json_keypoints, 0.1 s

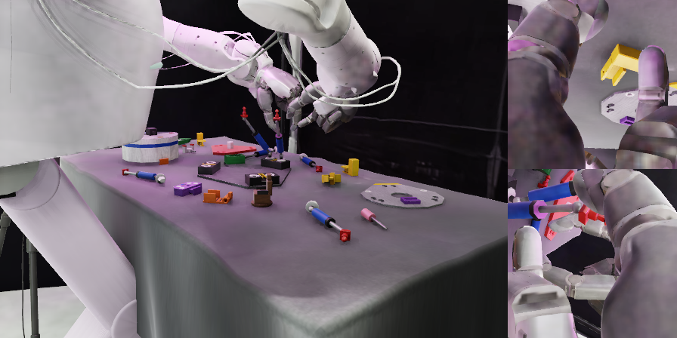R 468 -129 152, -38 72 -58, -88 -8 47, 34, tips -52 -75 197, -49 -117 196, -27 -78 95, -8 -80 90, 11 -87 79. L 539 -7 113, 6 -12 -99, 67 -73 13, 29, tips -50 76 193, -49 114 193, -30 81 94, -8 84 90, 10 90 79. Camera -225 -891 267, 58 78 -22, 80 -60 0
{"right": {"points": [513.5, -216.0, 221.1, 491.9, -126.9, 139.1, 444.2, -131.4, 164.7], "thumb": [-51.9, -75.2, 196.8], "index": [-48.6, -116.7, 195.8], "middle": [-26.8, -78.5, 95.3], "ring": [-7.7, -80.5, 89.6], "little": [11.1, -87.3, 79.4]}, "left": {"points": [531.7, 7.2, 232.4, 555.5, -24.8, 116.5, 522.5, 11.4, 110.3], "thumb": [-50.5, 75.6, 193.4], "index": [-49.1, 114.3, 193.5], "middle": [-29.5, 81.2, 93.8], "ring": [-7.7, 83.8, 90.0], "little": [9.9, 89.6, 79.0]}}

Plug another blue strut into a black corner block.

{"right": {"points": [513.4, -215.9, 221.6, 493.4, -126.8, 138.6, 442.7, -131.6, 165.8], "thumb": [-51.8, -75.3, 196.8]}, "left": {"points": [542.5, 9.7, 251.0, 573.3, -20.7, 136.1, 539.7, 18.9, 128.6], "thumb": [-50.3, 75.9, 193.4], "index": [-49.0, 114.0, 193.4]}}
